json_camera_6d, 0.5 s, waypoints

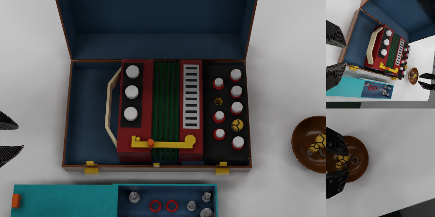R 290 62 823, 2 36 93, -33 88 -33, 26. L -228 45 741, 71 3 71, 31 89 -35, 30. Camera 861, -1 -36 -93
{"right": {"position": [0.290, 0.062, 0.823], "rotation": [0.942, 0.307, -0.134, -0.334, 0.883, -0.330], "gripper": 0.026}, "left": {"position": [-0.228, 0.045, 0.741], "rotation": [0.637, -0.461, -0.617, 0.306, 0.887, -0.346], "gripper": 0.030}}

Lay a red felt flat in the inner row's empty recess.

{"right": {"position": [0.142, 0.108, 0.799], "rotation": [0.610, 0.737, -0.293, -0.792, 0.575, -0.204], "gripper": 0.026}, "left": {"position": [-0.228, 0.045, 0.741], "rotation": [0.637, -0.462, -0.617, 0.307, 0.886, -0.347], "gripper": 0.030}}
